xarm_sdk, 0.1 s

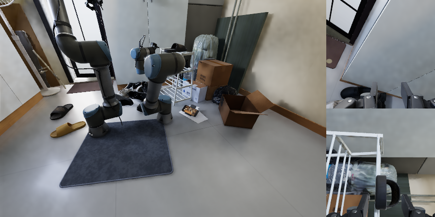R 342 -321 546, 66 -75 -3, 2 -2 100, 52. L 484 118 844, 76 -28 -58, 8 -86 51, 39. Camera -847 3 700, 80 -25 -54, -30 -95 0
right.set_servo_cartesian([341.7, -320.9, 546.0, 91.9, 0.0, 41.7])
right.set_gripper_position(508)
left.set_servo_cartesian([484.1, 117.8, 844.1, 138.6, -39.2, 34.2])
left.set_gripper_position(375)

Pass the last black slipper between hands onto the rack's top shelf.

right.set_servo_cartesian([334.4, -223.0, 555.1, 91.9, 7.8, 62.6])
right.set_gripper_position(505)
left.set_gripper_position(370)
